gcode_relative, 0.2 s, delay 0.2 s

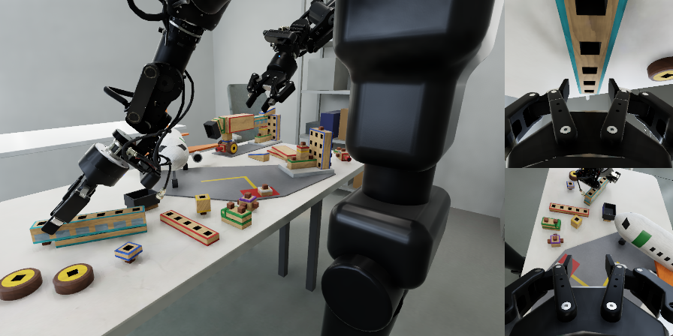R 360 -17 233, 10 69 -72, 98 4 18, 50. L 452 466 49, 34 62 -71, -88 48 -1, 56. Camera -131 587 296, 62 -73 -29, -77 -64 0

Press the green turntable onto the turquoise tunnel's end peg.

T1 G91 G1 X0.0 Y0.0 Z0.0 A0.0 B0.0 C0.0 S51.8
T2 G91 G1 X1.0 Y2.5 Z-5.8 A0.0 B0.0 C0.0 S57.6
